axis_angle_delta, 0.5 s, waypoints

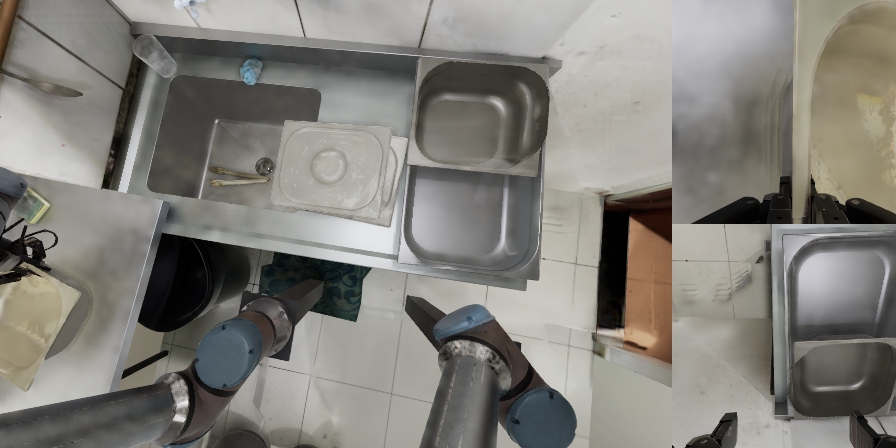R 378 -346 418, 47 3 -88, 0 100 3, 88. L 51 899 99, -39 11 -91, -88 25 41, 14. Camera 232 66 752, 10 10 -99, 16 -98 -9

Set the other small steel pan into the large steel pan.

left position: 2.6 -9.7 7.0; rotation: -0.50 -0.33 0.80 0.6; gripper: 0.0
